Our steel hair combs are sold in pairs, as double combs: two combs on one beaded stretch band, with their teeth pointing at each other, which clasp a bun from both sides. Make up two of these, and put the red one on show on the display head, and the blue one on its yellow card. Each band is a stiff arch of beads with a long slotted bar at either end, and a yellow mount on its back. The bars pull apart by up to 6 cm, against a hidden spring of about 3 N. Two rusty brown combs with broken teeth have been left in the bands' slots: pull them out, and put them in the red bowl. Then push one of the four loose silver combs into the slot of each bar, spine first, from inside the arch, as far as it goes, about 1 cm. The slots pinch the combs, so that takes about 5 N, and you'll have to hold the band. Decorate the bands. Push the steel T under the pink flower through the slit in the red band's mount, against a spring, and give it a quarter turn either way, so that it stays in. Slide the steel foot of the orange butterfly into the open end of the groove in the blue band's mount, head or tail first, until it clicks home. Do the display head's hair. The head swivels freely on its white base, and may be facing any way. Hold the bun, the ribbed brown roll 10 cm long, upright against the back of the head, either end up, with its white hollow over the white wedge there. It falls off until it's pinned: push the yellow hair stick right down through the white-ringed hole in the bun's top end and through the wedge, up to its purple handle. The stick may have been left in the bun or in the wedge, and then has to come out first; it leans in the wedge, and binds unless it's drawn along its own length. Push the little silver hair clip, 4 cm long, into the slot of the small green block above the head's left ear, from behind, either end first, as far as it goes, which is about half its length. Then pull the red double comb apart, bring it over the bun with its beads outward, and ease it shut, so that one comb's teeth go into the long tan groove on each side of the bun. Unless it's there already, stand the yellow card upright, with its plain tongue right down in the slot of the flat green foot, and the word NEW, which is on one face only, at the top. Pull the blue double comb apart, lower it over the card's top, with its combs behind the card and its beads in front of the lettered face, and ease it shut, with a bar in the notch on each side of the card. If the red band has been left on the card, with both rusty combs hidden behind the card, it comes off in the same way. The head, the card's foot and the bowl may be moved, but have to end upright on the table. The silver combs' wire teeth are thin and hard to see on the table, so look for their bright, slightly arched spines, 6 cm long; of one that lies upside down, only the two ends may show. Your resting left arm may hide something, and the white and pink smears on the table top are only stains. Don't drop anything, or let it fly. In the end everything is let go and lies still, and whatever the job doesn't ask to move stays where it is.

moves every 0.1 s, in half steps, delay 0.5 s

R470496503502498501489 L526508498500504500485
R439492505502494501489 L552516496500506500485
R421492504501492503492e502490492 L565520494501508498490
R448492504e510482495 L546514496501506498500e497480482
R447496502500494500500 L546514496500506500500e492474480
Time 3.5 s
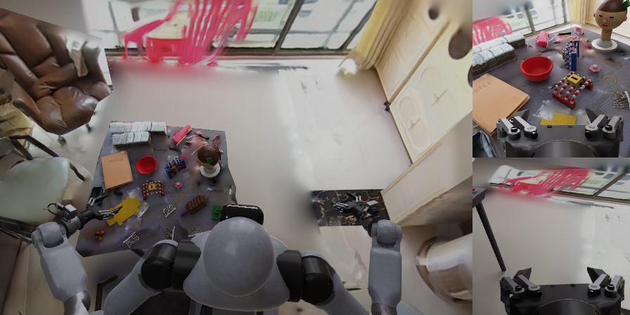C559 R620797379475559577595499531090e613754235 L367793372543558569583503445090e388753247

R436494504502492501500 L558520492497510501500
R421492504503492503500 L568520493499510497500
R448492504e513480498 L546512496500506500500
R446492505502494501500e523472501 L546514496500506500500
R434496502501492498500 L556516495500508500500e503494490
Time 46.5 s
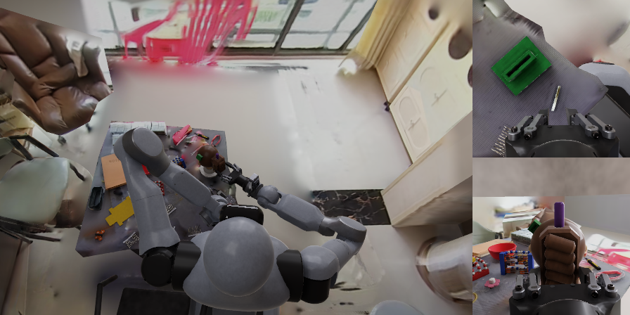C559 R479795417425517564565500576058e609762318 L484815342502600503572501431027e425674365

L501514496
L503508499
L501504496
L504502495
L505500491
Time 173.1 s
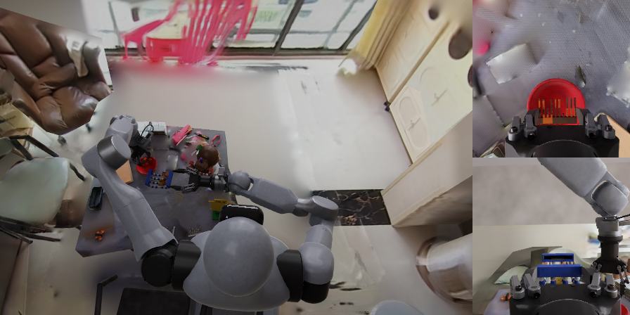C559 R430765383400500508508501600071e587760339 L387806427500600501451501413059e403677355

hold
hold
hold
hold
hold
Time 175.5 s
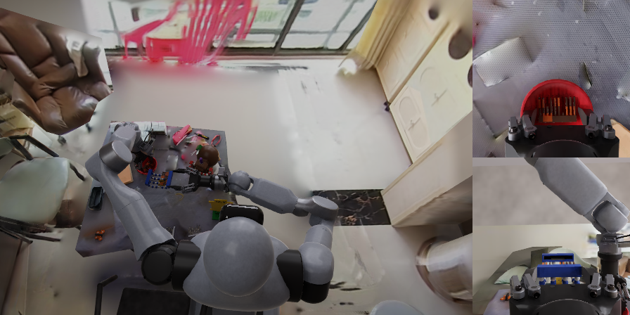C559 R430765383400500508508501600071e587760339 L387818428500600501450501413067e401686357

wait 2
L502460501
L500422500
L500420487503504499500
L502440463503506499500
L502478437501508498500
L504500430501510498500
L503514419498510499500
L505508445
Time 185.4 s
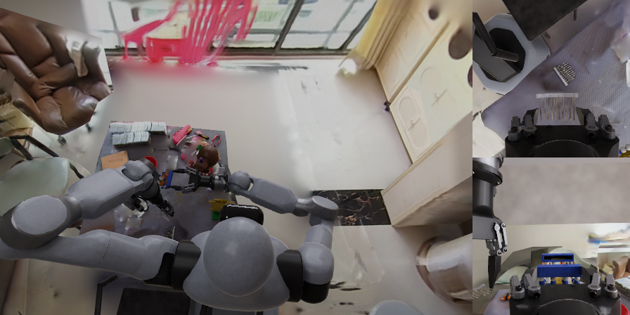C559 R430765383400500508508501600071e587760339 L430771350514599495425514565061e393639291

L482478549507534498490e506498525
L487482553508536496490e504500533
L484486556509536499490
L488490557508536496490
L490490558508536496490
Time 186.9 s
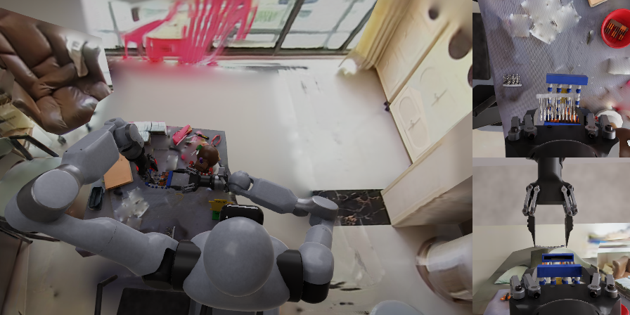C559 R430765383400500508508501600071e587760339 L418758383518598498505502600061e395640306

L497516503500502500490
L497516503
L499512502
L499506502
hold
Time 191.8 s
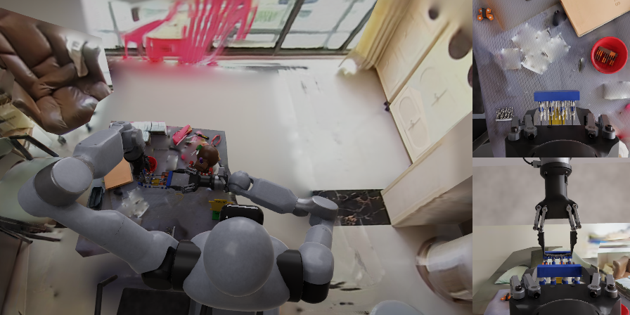C559 R430765383400500508508501600071e587760339 L407766386500600500509500600061e401638313

L504500499498500499512
L506500500
L506500500
L508500501
L508500501
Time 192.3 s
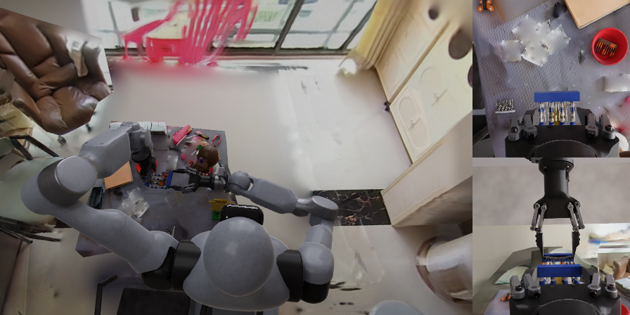C559 R430765383400500508508501600071e587760339 L413765385499600500509500600072e403637313

L526500498
L539502498
L543502497
L528502497
L524502497
L524502497
L524502497
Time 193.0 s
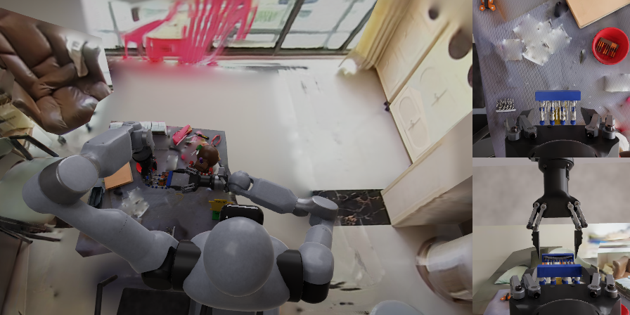C559 R430765383400500508508501600071e587760339 L416765385499600500509500600075e404636314

L522502497
L522502497
L521500499
L521500499
L518502497
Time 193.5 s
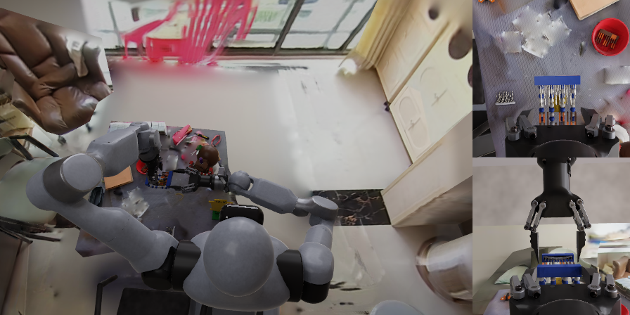C559 R430765383400500508508501600071e587760339 L421765385499600500509500600075e406635315

L511502497501502498469
L509502499501502498469
L506500500501500498479
L506500500501500498487
L506500500499500497487e508496502
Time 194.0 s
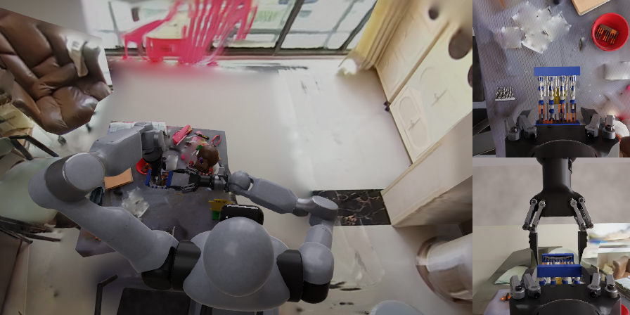C559 R430765383400500508508501600071e587760339 L424765384499600500509500600075e407635315

L506500500499500497487e508496502
L506500500
L506500500
L506500500
L506500500
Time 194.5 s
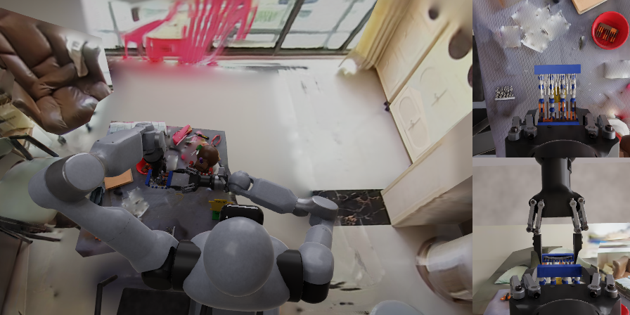C559 R430765383400500508508501600071e587760339 L424765384499600500509500600059e407635315

L506500500
L506500500
L506500500
L504500499
L504500499
L504500499
L504500499
L504500499
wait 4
L496500501
L489500501
L483500501
L476500503
L477480501
L483462501
R501506503 L478448516501490504490
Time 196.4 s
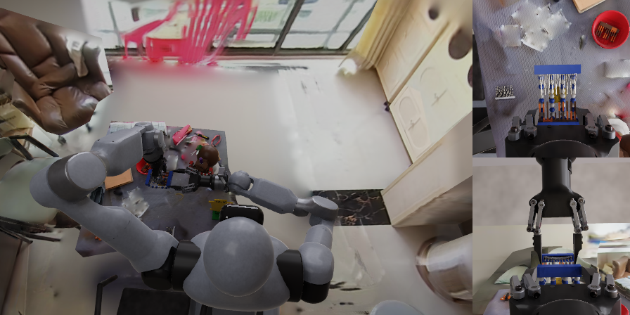C559 R430765383400500508508501600071e587760339 L425766384501600500509500600059e408634315

R503520503 L472444529499480504490
R505530504498500493490 L461462548496470505490
R504532499498500493490 L455482561496462505490
R502504501 L451502553492460506490
L451506553492460506490e524518563
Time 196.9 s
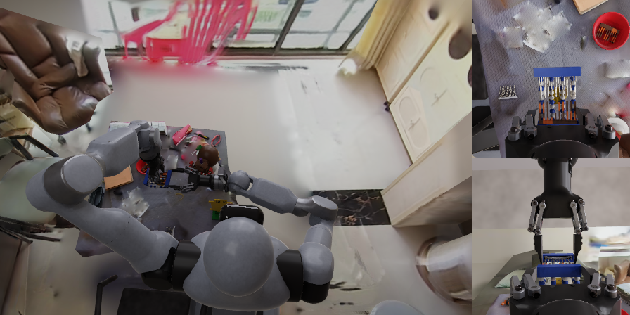C559 R429761382400497508508501600071e586760340 L423761384501600498507502600059e408634315

L451518553494462504490e521522564
L445528551496462507490
L444540543496464507490
L449548540498468506490
L459538529499476504490
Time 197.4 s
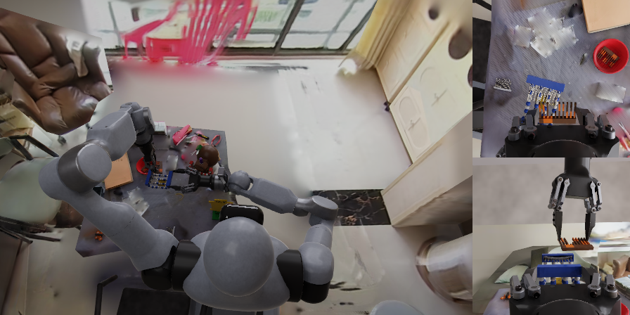C559 R429765383400500508508501600071e586760340 L415756396502600492475508597059e411637323

L462540525501480504490
L462550532503478505490
L460558527501476504490
L460560525501478504490
L460560527503478503490
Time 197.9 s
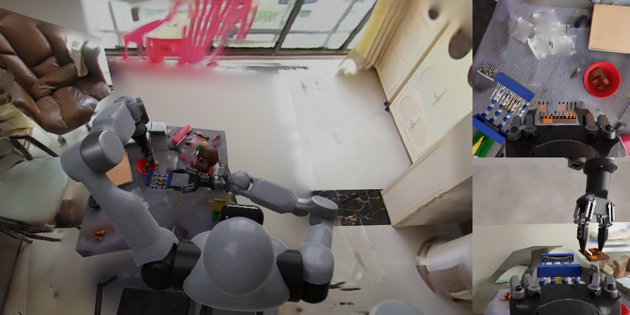C559 R429765383400500508508501600071e586760340 L406766407503599490449510585059e412645337

L462562525503478503490e504542539
L470544515501486504490e513528532
L464544513500488506490
L461552523503480505490
L459560522501478504490
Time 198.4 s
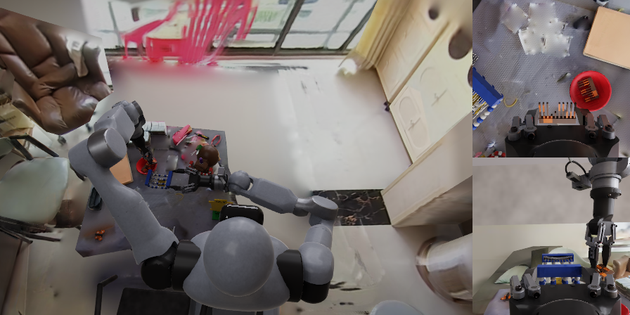C559 R429765383400500508508501600071e586760340 L399779415503600494433506574059e410654345

L468544515501486504490e511536531
L472536514501488504490e517528526
L468532513500490506490
L470532509498490506490
L477526507499490504490
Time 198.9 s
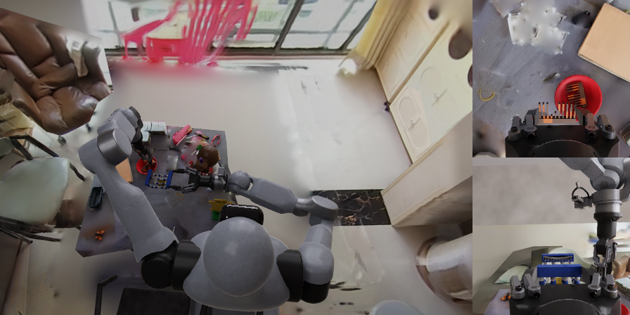C559 R429765383400500508508501600071e586760340 L393793421503600497422504562059e410663352

L479520506501492503490
L480516502501494503490e513512513
L483514501e518510514
L479512499498498506490
L481510500499496504490
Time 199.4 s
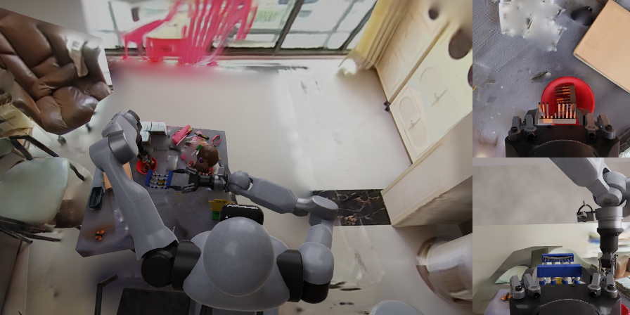C559 R429765383400500508508501600071e586760340 L390801425502600498416503555059e411671358

L481510500499496504490
L484510499
L486506498e510506508
L489502496e511502506
L487500496
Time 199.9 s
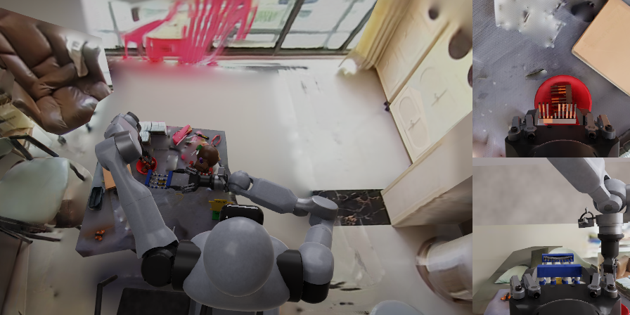C559 R429765383400500508508501600071e586760340 L388804427502600500414502552059e413674360

L487500494
L489500494
L489498494
L489498494
L489500494
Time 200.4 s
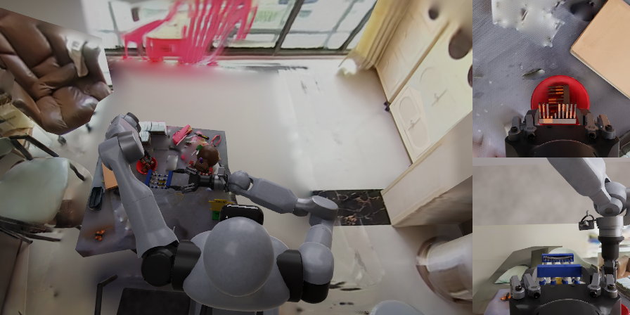C559 R429765383400500508508501600071e586760340 L388806427502600500414502551059e414676361

L491500495
L491498495
L491498495
L489500494
L489500494
L491498495
L489516494
L488530492
L488532492
L487524494
L489518496
L489516494e511512510
L489516496e513512511
L487514494
L489514494
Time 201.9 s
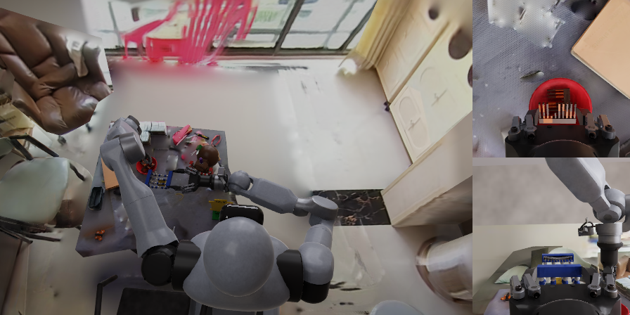C559 R429765383400500508508501600071e586760340 L387811427502600500414502551059e414679362

L489512494
L491508495
L492506493497498503514
L492506493497498503509
L492504493497500503505
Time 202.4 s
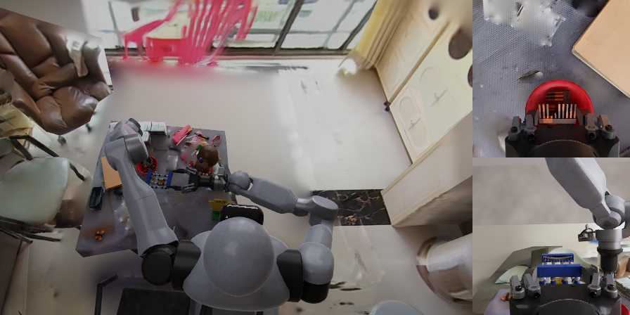C559 R429765383400500508508501600071e586760340 L387815427502600500414502550059e415682364

L490498497
L491498495
L491500495
L491500495
L491500495
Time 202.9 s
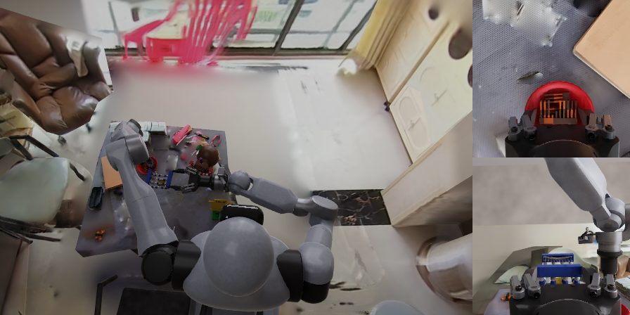C559 R429765383400500508508501600071e586760340 L387816427502600500413502550067e415683364

L491500495
L491500495
L493498496
L494498498
L496500499
L496500499
L497500497
L496500499
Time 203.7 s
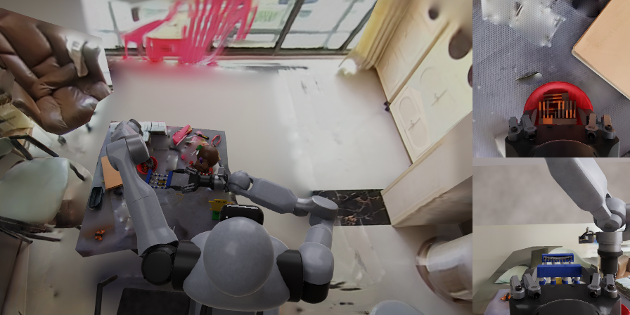C559 R429765383400500508508501600071e586760340 L386816426501600499413501550067e415682364

L496500499
L496500499
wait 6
L500462500
L500424500
L501424492503490499500
L502450475503482499500
L499484451499472497500e500458481
L500502443499464496500e503466484
L494510435499462497500
L494510435499462497500
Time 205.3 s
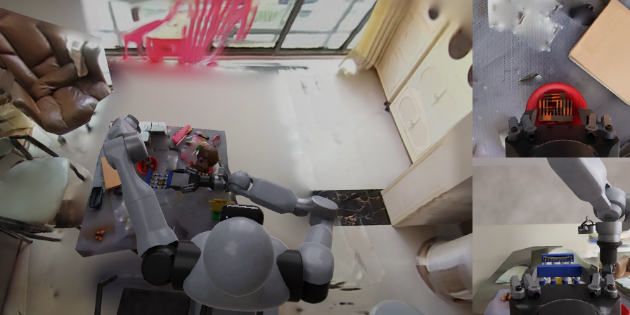C559 R429765383400500508508501600071e586760340 L386805426500600499412501548067e415676362

L498510436499462496500
L500510437499464496500e508476490
L500510435499462497500e516478495
L496508436496462499500
L500508435497462497500
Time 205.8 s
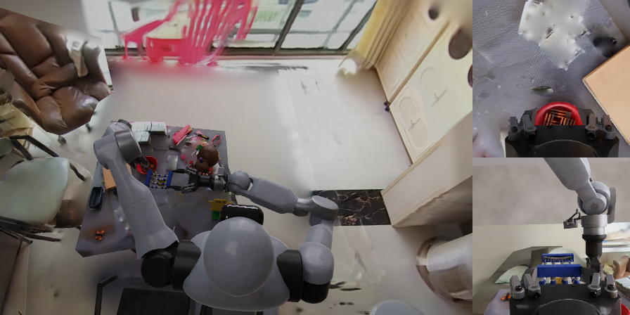C559 R429765383400500508508501600071e586760340 L384805413503600500402503518067e414666357

L504508438499464497500
L510508438499464497500e511480491
L512508439499462497500e516480495
L514506437498462499500
L519506437498462499500
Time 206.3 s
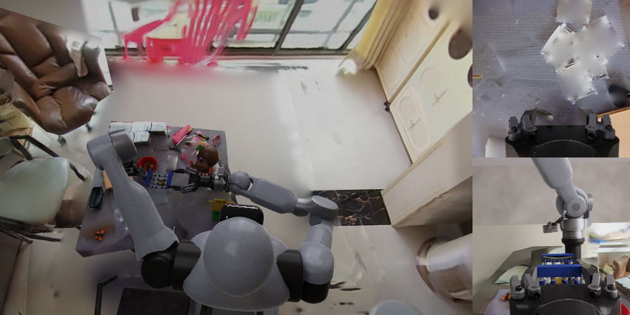C559 R429765383400500508508501600071e586760340 L384807397505600501402505483067e414661353

L526504439498464499506
L530504440498464499506
L535504440498462499500
L537502438498462499500
L543502438497464501500
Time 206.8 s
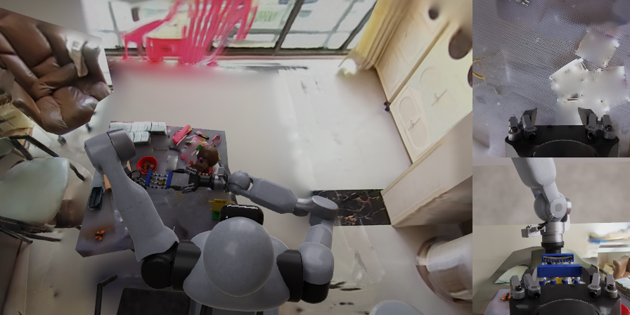C559 R429765383400500508508501600071e586760340 L387809383506600503414507450067e415656350

L547502440497464501500
L553500440496464501500
L555500442496462501500
L539500464498480499500
L539500464498482499500
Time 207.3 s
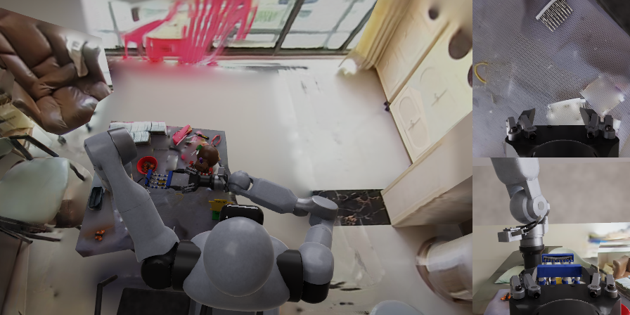C559 R429765383400500508508501600071e586760340 L395810369505600504436506423072e418651348

L549498461497470501500
L543498464496478499500
L543498466498482499500
L543498466499476502500
L548498463498478499500
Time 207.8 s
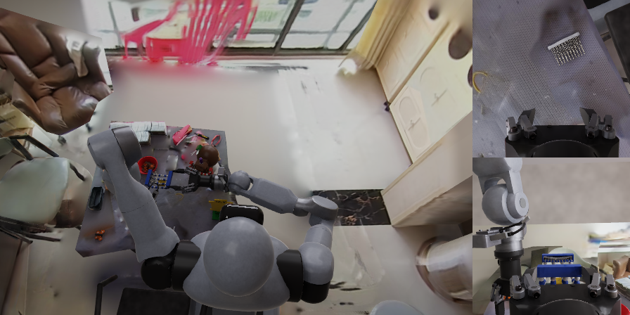C559 R429765383400500508508501600071e586760340 L405810358502600504460504409072e422647346

L528498480498488499500
L522498484498490499500
L522498484499488502500
L525498481497490501500
L521500486498492499500e490498492
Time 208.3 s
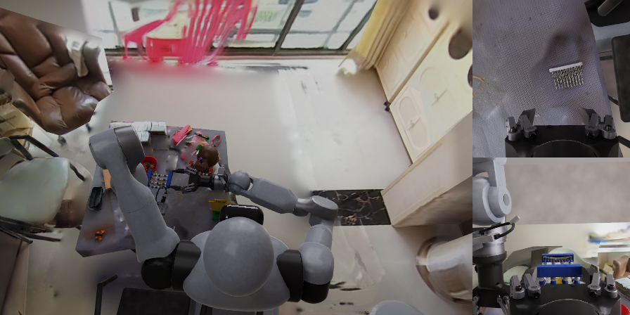C559 R429765383400500508508501600071e586760340 L415810349501600502481502402072e424645345

L516500489500494500500e486498491
L516498489500492500500
L516498490500492500500
L513498492501494498500
L513498492501494498500
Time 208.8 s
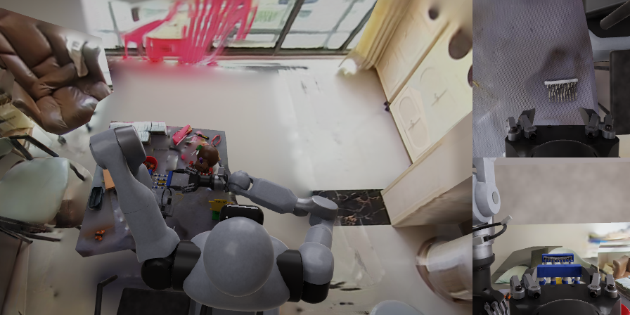C559 R429765383400500508508501600071e586760340 L420810345500600501490501401072e425645344

L508500494
L505500497
hold
hold
hold
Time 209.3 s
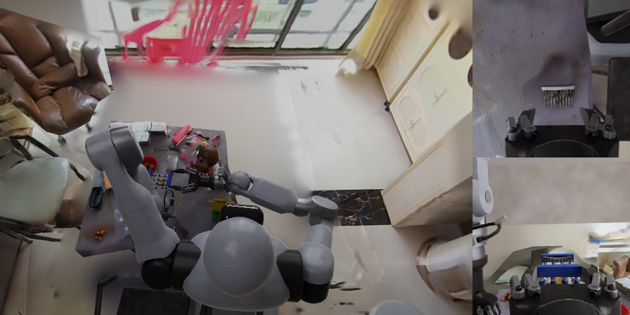C559 R429765383400500508508501600071e586760340 L423810343500600501496501400072e423645344

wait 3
L500522500
L500540500
L499542496
L499534497
L498524499
L497520501
L497518501
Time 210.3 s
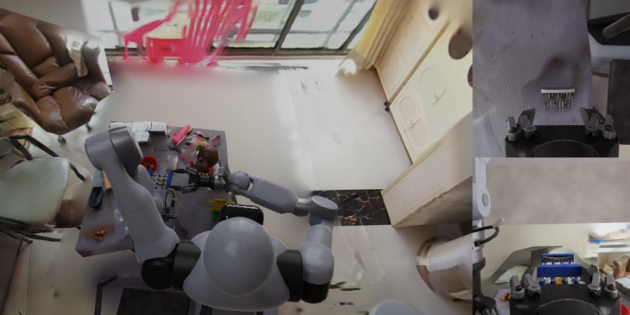C559 R429765383400500508508501600071e586760340 L423814343500600502497502400072e421647346

L498516499
L500516500
L499514502
L497512501
L497512501
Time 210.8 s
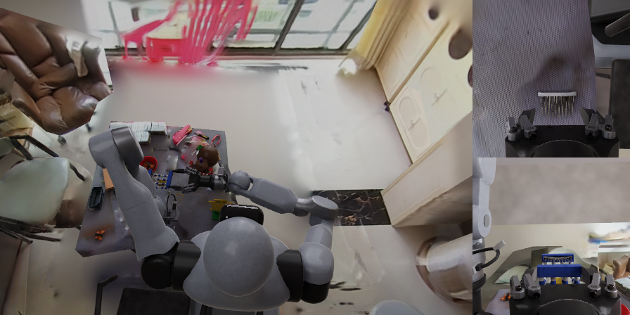C559 R429765383400500508508501600071e586760340 L423820343500600501496502400072e419655351

L498508499499502502476
L500504500499502502476
L499502502500500500483
L500502500500500500488
L500502500500500500488
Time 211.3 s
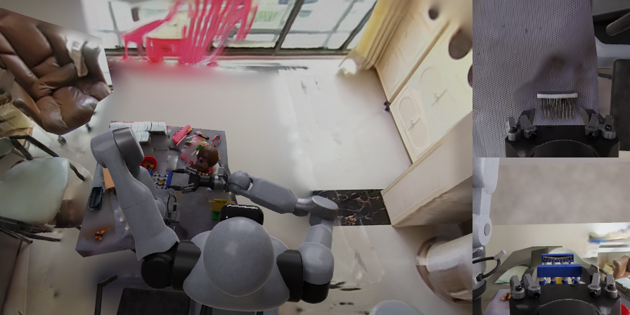C559 R429765383400500508508501600071e586760340 L423823342500600501497501400072e418658353

L500502500500500500488
L500502500
L500502500
L500502500
L500502500
L499462504
L498422506
L493398523501500503490
L487394534501498504490
L484392548503498505490
L484392549503498505490e522422387
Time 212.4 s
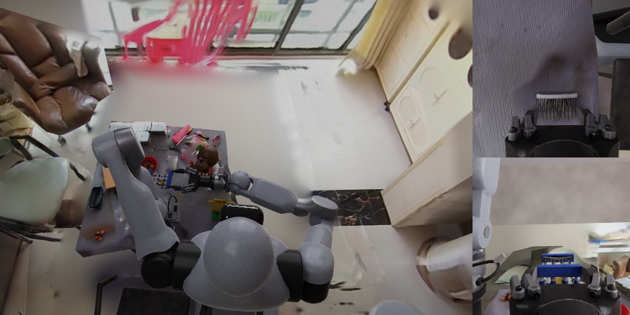C559 R429765383400500508508501600071e586760340 L424821342500600501496501400061e420654350

L483392553502498507490e508436385
L485390558504498506490
L484390560504498506490
L484390556504498506490e495474408
L486394561504500508490e476484420
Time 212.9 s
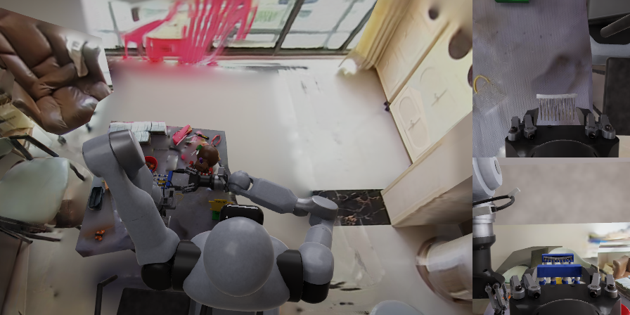C559 R429765383400500508508501600071e586760340 L421795349497600499497499400061e429633329

L493400565504502506490
L500428571504504508490
L505454575505506510490e486506512
L508472566503508509490e472510520
L514486561503510505490
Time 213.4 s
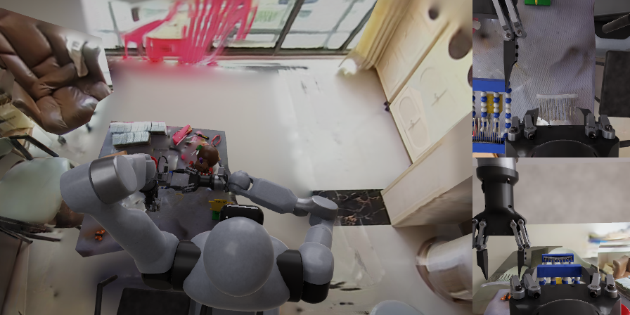C559 R429765383400500508508501600071e586760340 L418768360492600498500498400061e431623308

L512496554502508507490
L509502543502506507490
L507502536500506506490e477514526
L503500522e463514515
L508510513
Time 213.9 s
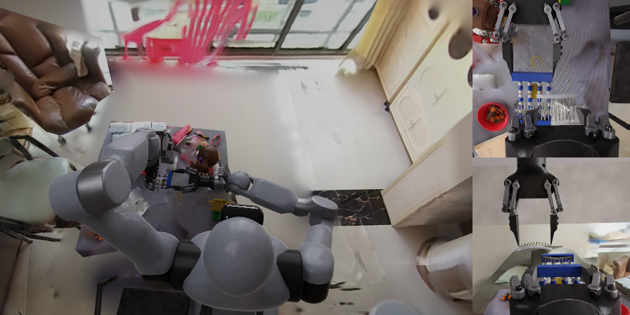C559 R429765383400500508508501600071e586760340 L419756377485599502494501400061e428623306

L504516506
L502518501
L502514501e481508506
L502514501e479510508
L503516499
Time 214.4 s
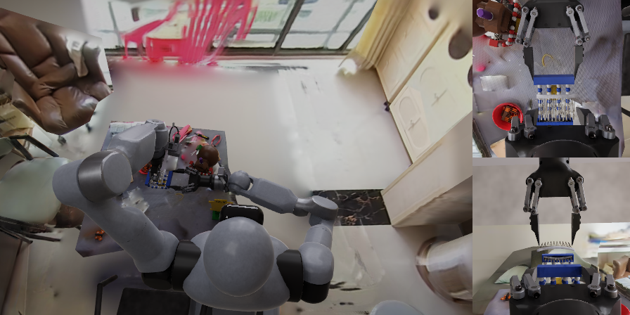C559 R429765383400500508508501600071e586760340 L421757384481598503491501400061e425626312

L502516501
L500510500
hold
hold
hold
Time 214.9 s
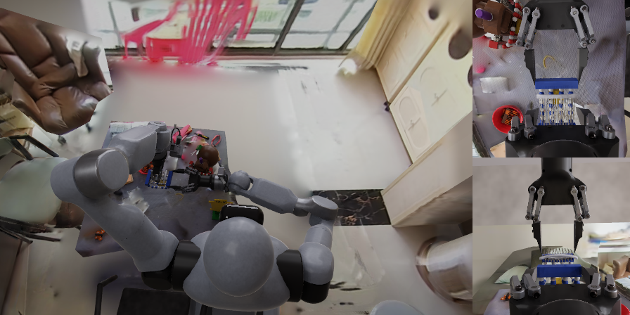C559 R429765383400500508508501600071e586760340 L422760385481598503491501400061e423627315

hold
L500508500499500489490
L502514501499502477490
L497514501499500472490
L497512503499498472490
L497506501499498485490
L497500501
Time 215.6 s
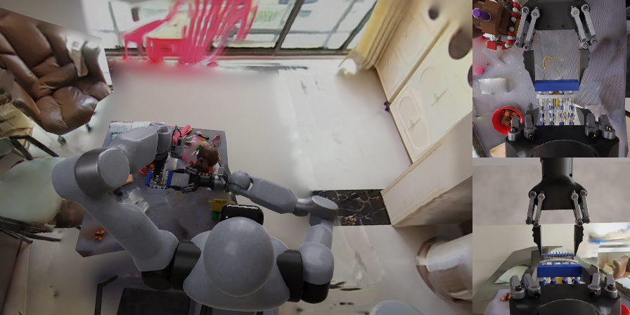C559 R429765383400500508508501600071e586760340 L423763384484599502490501401061e420629316

L504498501
L506498500
L511498499
L513498498
L513500498
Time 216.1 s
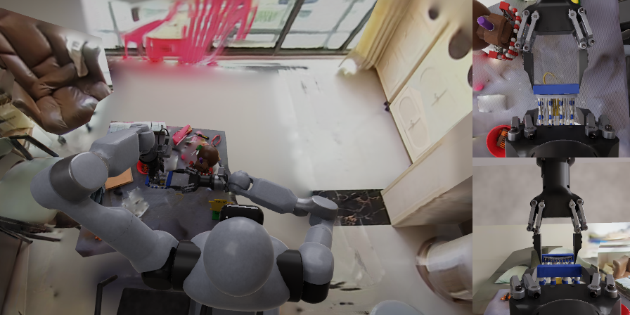C559 R429765383400500508508501600071e586760340 L423765384502600501490501400061e410633314

L515500499
L513500498
L506500500
hold
hold
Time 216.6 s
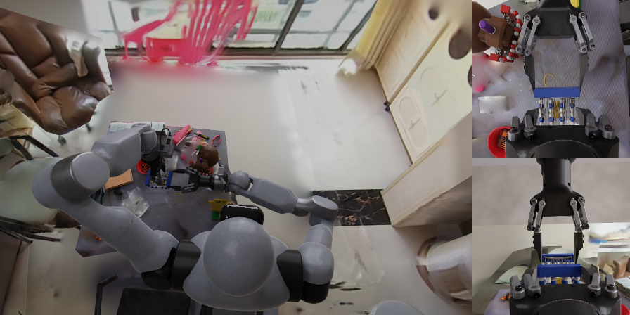C559 R429765383400500508508501600071e586760340 L424765384501600501491502400061e411632315

hold
hold
L503500499500500500515
L503500499500500500515
L502500501500500500511
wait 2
